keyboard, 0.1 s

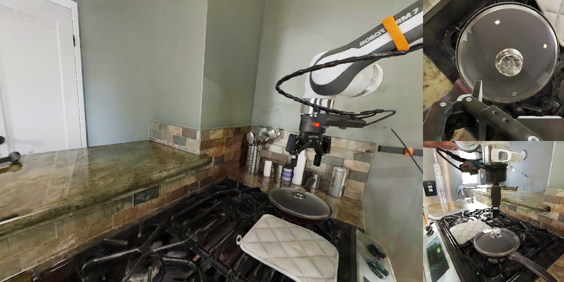R 325 176 559, 0 100 -1, -97 0 -24, 88. Camera 407, 1 20 98, 100 -7 0

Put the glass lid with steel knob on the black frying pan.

-
